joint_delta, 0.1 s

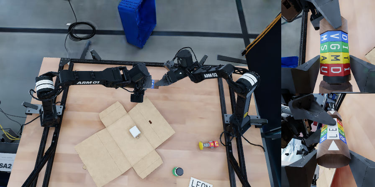R joints -45 116 55 31 -70 42, 193 -61 113, -42 89 -18, 37 -1 -93, 46. L joints 20 110 82 -25 -7 30, 193 -2 117, 33 -51 -79, -92 1 -39, 46. Camera -224 7 992, 38 1 -92, 5 -100 1

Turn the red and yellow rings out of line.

R500500500500500500454 L499501501498499499455
